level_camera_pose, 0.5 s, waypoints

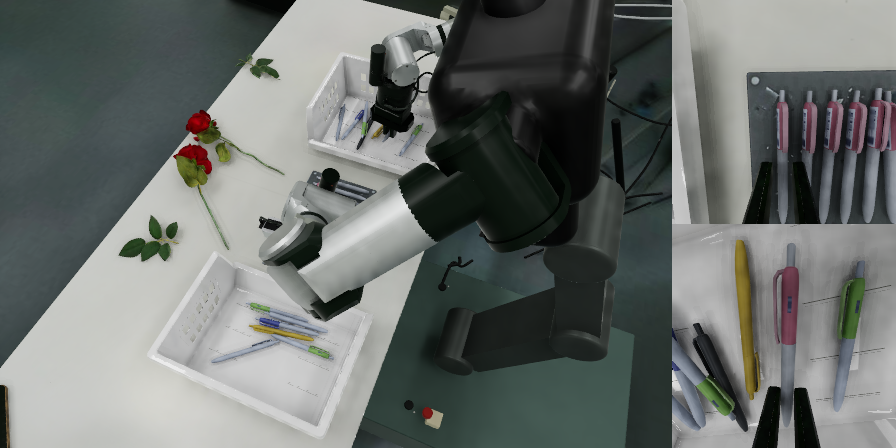R 149 966 938, 0 100 -1, 83 -1 -56, 10. L -72 975 546, -19 98 8, 38 0 92, 16. Camera 1007, 0 84 55, 100 0 0
R537741485500600499583499444010 L482744387481598508538500592016

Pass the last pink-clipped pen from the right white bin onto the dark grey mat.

R537741485500600500583499444000 L482742387481598508538500592046
